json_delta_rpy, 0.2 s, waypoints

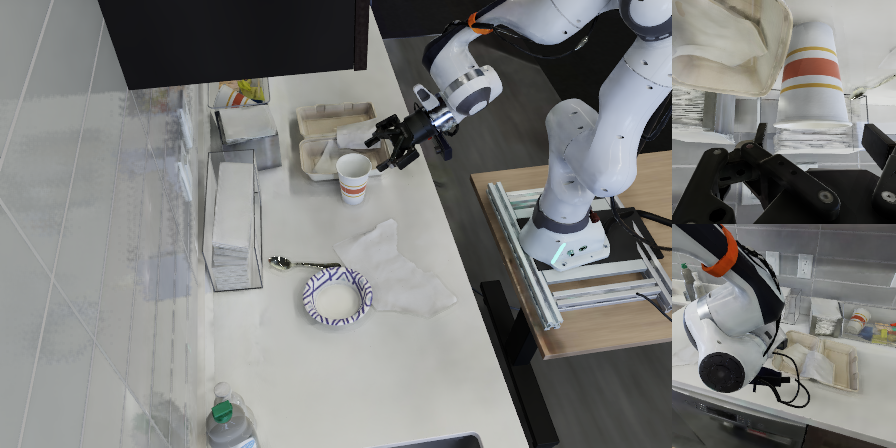R 438 -175 299, 85 14 -50, -17 99 0, 88. Camera 651 839 1284, -8 -63 -77, -99 12 0

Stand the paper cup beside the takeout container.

{"arm": {"position": {"x": -4.7, "y": 3.3, "z": -1.9}, "rotation": {"roll": -0.1, "pitch": 0.3, "yaw": 0.9}}}
